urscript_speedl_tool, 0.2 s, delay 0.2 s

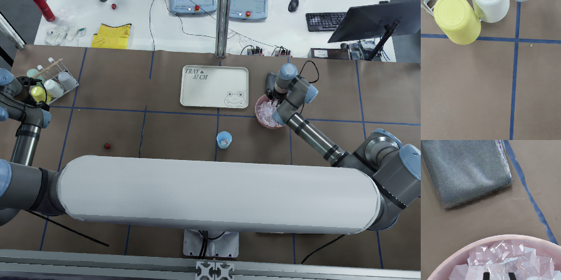R 355 1547 802, 0 100 0, 87 0 -49, 23. L -798 1404 666, -1 100 -4, 100 1 1, 88. Camera 1633, 1 93 36, 100 -1 0

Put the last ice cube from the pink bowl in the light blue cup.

speedl(in_tool([-0.001, -0.003, -0.071, 0.00, 0.00, 0.00]), a=5) # right
rq_move(255) # right
speedl(in_tool([0.000, 0.000, 0.000, 0.00, 0.00, 0.00]), a=5) # left
rq_move(0) # left
